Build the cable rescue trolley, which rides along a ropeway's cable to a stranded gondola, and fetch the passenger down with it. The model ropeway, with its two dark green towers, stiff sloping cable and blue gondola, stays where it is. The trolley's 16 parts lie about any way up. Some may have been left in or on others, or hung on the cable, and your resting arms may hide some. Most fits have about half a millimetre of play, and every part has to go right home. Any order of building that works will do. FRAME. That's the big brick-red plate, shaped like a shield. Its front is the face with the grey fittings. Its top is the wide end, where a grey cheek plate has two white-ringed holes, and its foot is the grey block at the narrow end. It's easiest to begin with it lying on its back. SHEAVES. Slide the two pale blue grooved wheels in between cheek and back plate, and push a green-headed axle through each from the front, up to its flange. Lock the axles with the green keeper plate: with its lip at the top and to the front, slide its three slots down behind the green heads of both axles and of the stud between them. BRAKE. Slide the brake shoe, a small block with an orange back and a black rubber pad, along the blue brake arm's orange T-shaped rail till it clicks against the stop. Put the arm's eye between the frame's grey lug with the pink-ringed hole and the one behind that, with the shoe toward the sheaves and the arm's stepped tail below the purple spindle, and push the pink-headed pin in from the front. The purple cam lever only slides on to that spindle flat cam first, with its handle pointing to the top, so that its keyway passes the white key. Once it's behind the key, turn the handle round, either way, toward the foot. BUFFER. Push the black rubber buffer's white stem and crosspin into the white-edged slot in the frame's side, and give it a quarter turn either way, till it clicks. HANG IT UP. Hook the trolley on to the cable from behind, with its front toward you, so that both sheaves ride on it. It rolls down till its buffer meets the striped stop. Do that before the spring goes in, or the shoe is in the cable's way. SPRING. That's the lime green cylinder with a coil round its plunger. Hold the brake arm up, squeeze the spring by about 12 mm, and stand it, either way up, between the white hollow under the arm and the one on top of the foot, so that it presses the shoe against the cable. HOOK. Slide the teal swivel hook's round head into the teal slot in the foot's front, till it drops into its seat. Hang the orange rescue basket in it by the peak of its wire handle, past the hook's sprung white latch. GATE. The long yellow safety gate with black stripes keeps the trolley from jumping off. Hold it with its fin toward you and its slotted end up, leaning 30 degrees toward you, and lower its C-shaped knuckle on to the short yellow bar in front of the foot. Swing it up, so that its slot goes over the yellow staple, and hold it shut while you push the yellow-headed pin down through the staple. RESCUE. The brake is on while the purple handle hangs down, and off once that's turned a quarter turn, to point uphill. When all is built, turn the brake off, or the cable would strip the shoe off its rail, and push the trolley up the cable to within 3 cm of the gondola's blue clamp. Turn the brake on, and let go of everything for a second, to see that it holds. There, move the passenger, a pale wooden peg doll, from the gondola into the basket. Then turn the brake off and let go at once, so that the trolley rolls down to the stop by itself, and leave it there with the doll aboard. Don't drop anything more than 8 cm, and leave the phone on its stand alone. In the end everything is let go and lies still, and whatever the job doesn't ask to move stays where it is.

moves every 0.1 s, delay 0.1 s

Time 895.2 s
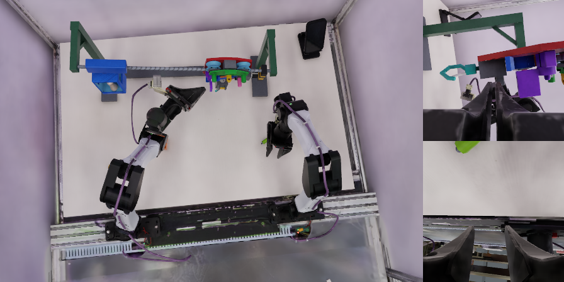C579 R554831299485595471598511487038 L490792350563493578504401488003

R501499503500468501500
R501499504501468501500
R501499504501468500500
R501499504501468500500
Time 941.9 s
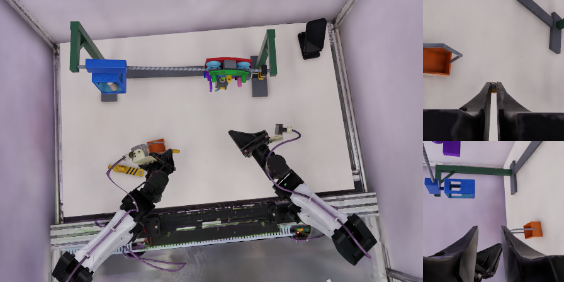C579 R515794313446510584516599498029 L461809300507540591577440521005

L532471511515493460495
L531470511515493460495
L531468510516493459495
L530467510516493459495
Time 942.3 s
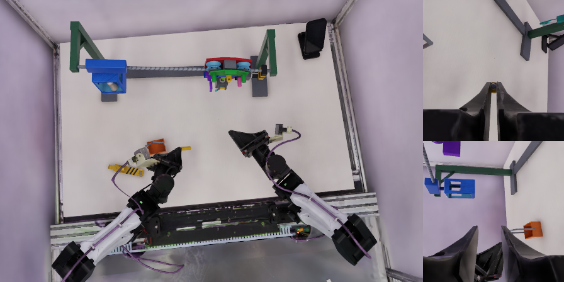C579 R515794313446510584516599498029 L469809302510532594558421521005

L529466509516493458495
R491501489 L527464508516493458495
R484502480 L525463507515494459495
R483502479 L519464505514495465495
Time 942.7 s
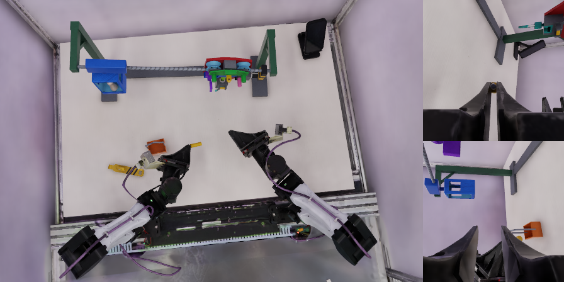C579 R514794312446510583516599499029 L477808303511523597536408517005

R486503482 L515465504513496467495
R492503489500505500500 L512467503512496470495
R492503489500505500500 L512471501510497472495
R493503490500504500500 L511474500509498475495
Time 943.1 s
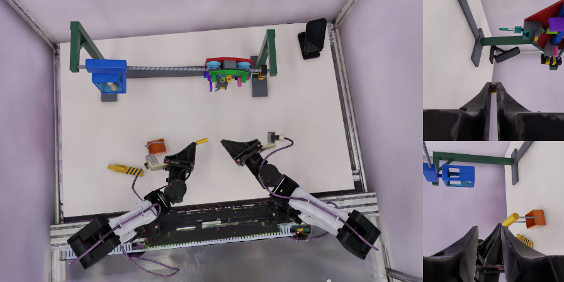C579 R507794303443510582517599499029 L482805305509513599515402512005

R495502494500504500500 L509474500509499477495
R498501498500504500500 L510474500509499478495
R500501500500503500500 L511475500509500477495
L513475499509500477495
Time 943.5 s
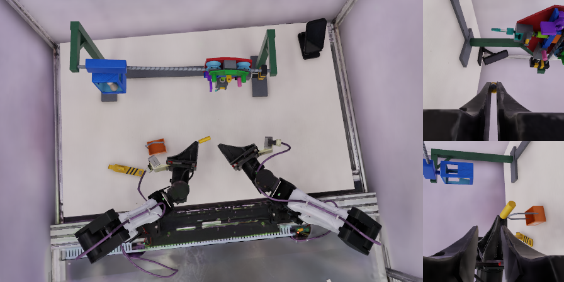C579 R506795302445511583517598499029 L484805305507510599505401509005

L513473500509500476495
L512471499509500476495
L510470500509500478495
L508469500508501481495
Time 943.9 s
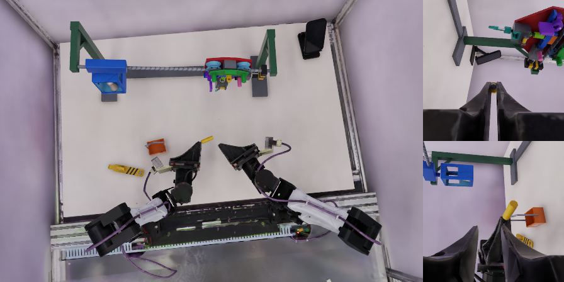C579 R507795302446511583517598499029 L486805306506507600497400507005

L507470500507502484495
L506472499507502486495
L506473499506502486495
L506474499506502487495
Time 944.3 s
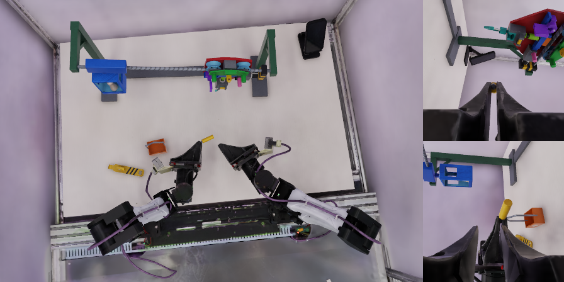C579 R506795302446511584518598498029 L486804306505505600493400506005

L506477499506503488495
L504481498505502491495
L503487498503502494495
L502493499502502497495
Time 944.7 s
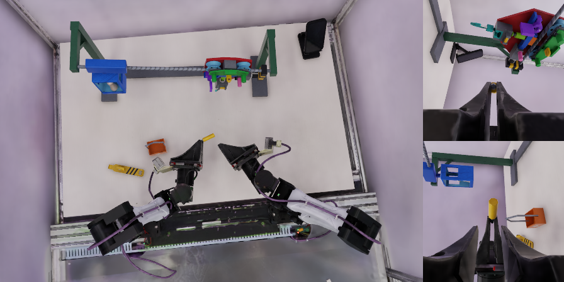C579 R506795302446510584517599499029 L487799306506501600484401502005

L502496499
L501498500
hold
hold
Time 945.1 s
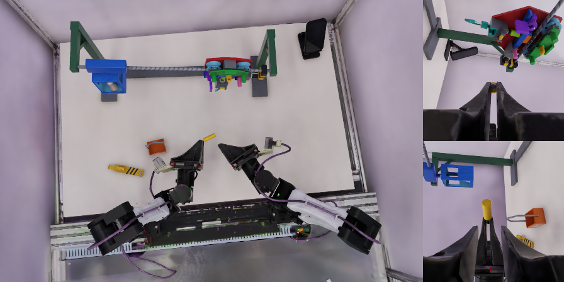C579 R506795302446510584517599499029 L488798306507499600481402500005

hold
hold
hold
hold
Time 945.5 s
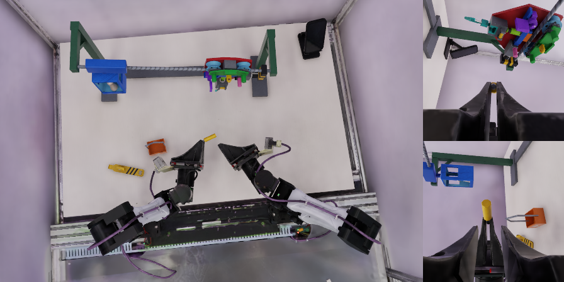C579 R506795302446510584517599499029 L488797305508499600481402500005

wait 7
R493500507501501500500
R488500513501502500500
R485498517502503501500
R486492517503503502500
R490481517505503505500
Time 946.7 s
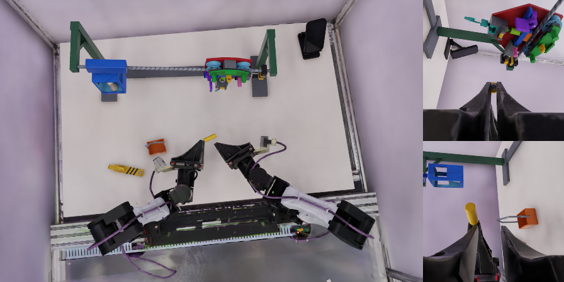C579 R503801304447515583522598496029 L488797305508499600481402500005

R493473517506503507500
R493477516505503505500
R495481516504503504500
R495483514504502503500
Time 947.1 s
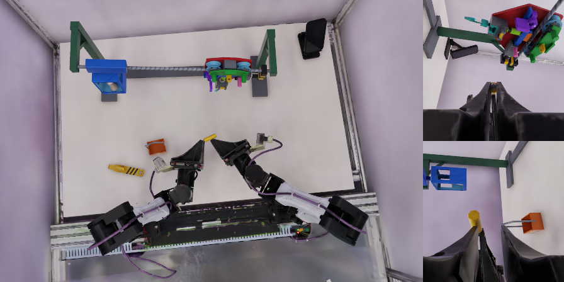C579 R500799307448513584519598497029 L488798306507499600481402500005

R496484514504502503500
R496485515504502503500
R498484513504502503500 L502500498
R500484512504502502500 L504500497
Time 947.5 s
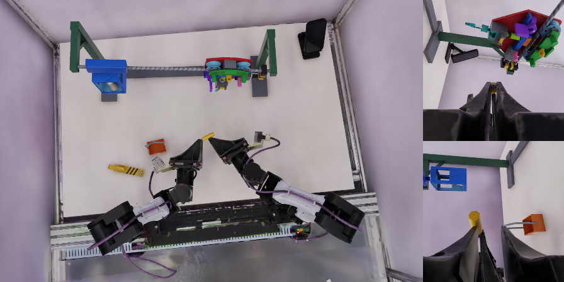C579 R498800308447512584518598497029 L486798306505499600482402500005

R501483511504502502500 L505499497
R502483511504503502500 L505500497
R502484511504503502500 L505500497
R502483511504503502500 L505500497
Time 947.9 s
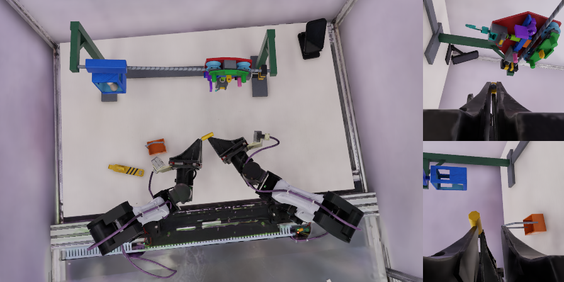C579 R498800308446512583518598498029 L486798306504499600482402500005

R502484511504503502500 L505500497
R502484511503503502500 L506500497
R502484510503504502500 L506500497
R502485510503504503500 L506501497
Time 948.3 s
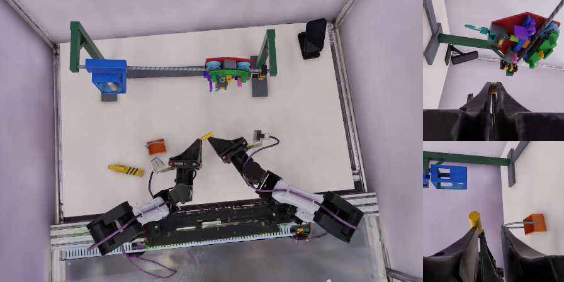C579 R498799308446512583519598498029 L486798306504499600482402500005

R503485510503504503500 L506501497500503500495
R503485510503504503500 L506501497500503500495
R500479517503504503500 L506501497500503500495
R498474524503504503500 L506501497500503500495
R498474523503504503500 L507501497500503500495
R501475521504505503500 L509502496500505500495
R506477518504507504500 L513503495499507501495
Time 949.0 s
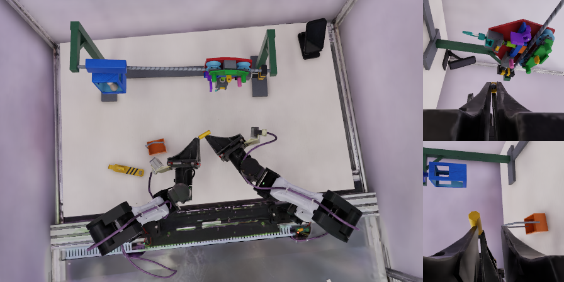C579 R496798310444513581520598498029 L484797307500499600481402499005

R507478518504507504500 L515504494499508501495
R507478517504507504500 L515504494499508501495
R507478517504507504500 L515504494499508501495
R507479517504508504500 L515504494499508501495
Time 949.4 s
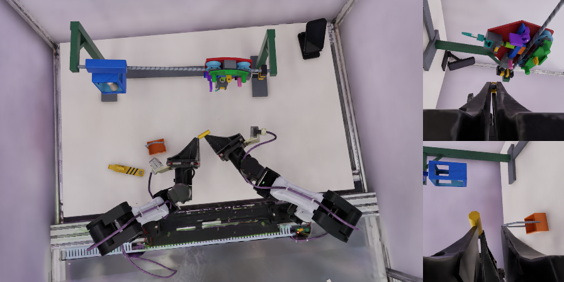C579 R495798310443514581520598498029 L483797307499498600480402498005

R507479517504508504500 L515504494499508502495
R508479517504508504471 L515505494499508502495
R508479517504508504471 L515504494499508501495
R508481517504508504482 L515503494499508501495
